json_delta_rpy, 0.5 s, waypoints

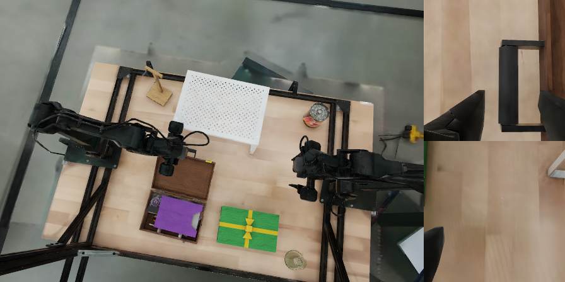R -2 -244 218, 1 47 -88, 100 -1 0, 79. L 34 137 134, 23 -48 -84, -95 7 -30, 32. Camera -198 -5 1147, 27 4 -96, 16 -99 0

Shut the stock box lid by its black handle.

{"right": {"position": {"x": -0.1, "y": -0.1, "z": 0.0}, "rotation": {"roll": 0.1, "pitch": 0.0, "yaw": 0.1}, "grip": 1.00}, "left": {"position": {"x": 8.5, "y": -11.8, "z": -19.8}, "rotation": {"roll": -0.4, "pitch": -0.5, "yaw": -0.1}}}
